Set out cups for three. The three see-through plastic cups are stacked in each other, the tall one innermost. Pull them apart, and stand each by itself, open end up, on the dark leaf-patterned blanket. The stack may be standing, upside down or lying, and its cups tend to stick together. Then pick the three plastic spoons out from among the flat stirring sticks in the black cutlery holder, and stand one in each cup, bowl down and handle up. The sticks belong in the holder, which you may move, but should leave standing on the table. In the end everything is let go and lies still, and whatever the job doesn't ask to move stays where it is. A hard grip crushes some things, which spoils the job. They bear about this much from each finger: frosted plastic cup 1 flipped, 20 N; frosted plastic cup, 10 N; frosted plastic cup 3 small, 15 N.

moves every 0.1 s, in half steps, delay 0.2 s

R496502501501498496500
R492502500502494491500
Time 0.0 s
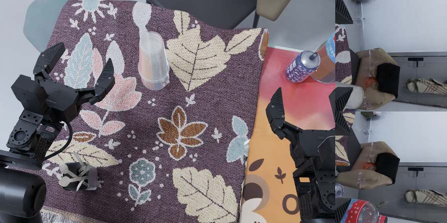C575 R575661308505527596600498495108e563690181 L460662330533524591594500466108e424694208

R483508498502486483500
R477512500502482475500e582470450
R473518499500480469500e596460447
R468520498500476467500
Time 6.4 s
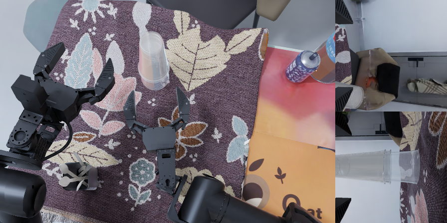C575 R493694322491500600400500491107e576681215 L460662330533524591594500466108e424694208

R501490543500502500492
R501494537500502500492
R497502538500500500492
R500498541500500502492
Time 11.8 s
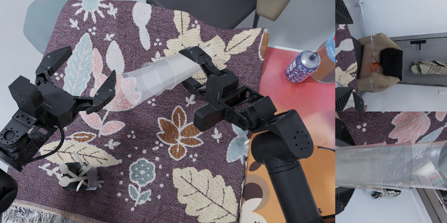C575 R510703336436543564505419559073e580681213 L465662324549528583586502449108e398685209

R494504444479500530500 L523502459496536509500
R491504442479500532500 L526502458496536507500
R491504442477500533500 L525502459496536507500
R491504442477500533500 L526502458496538509500e450450529
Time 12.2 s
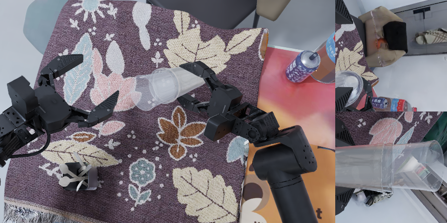C575 R507702323425534557525435572073e580684203 L471663314570534563566505425108e386677212

R490500443477500533500 L526502458496538509500e453448535
R489502441477500533500 L528502458494538510500
R490502443477500533500 L528502458494536508500
R490502443477500533500 L529500460496536507500
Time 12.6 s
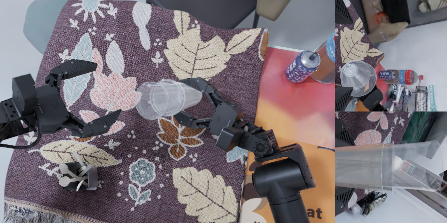C575 R505702312418524552538455581073e578686193 L477663304582541540541506409108e378667218

R491502442478500535500 L531502459496538507500
R489502441478500535500 L529504460496538509500
R490504443479500532500 L531510467496538509500
R491502447480500528500 L533512477496536507500
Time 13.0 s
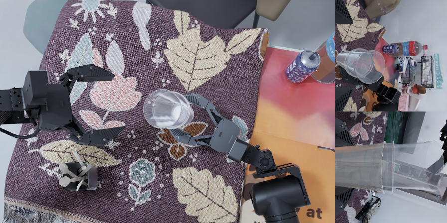C575 R504702302414513549545476586073e576687185 L482663296587546518518504402108e374660227

R495502466488500518500 L522510488497522505500
R497510478493500512500 L521510495499518504500
R498514484495500512500 L523512494497520503500
R496516483494500510500 L524512496497518503500
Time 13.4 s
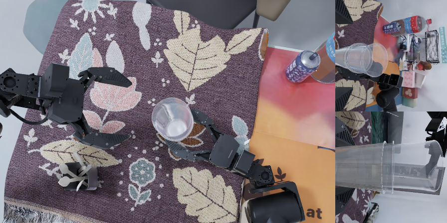C575 R502703294412504548548493588073e574687177 L488666292586550498497503400108e374654237

R497510488495500505500e507496494 L516508498499512502500
R498510492e510496499 L512502497498508500500
R501514496 L510502498498508500500
R500514498 L510504498500508500500
